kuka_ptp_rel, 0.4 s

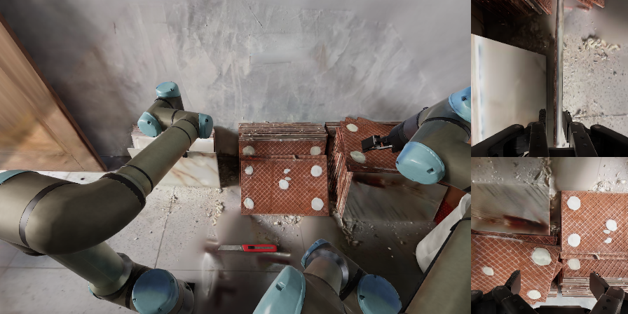R joints 46 -128 111 -96 -71 -41, 373 -362 417, 48 0 -88, -2 100 -1, 87. L joints 76 -87 100 -104 -90 -100, 522 319 233, 0 0 -100, -100 6 0, 24. Camera -128 58 930, 67 4 -74, 4 -100 -3

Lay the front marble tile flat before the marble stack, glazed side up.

L: PTP_REL {A1 4.56, A2 -0.31, A3 0.25, A4 0.07, A5 -0.04, A6 4.55}
L: GRIP(21.8)
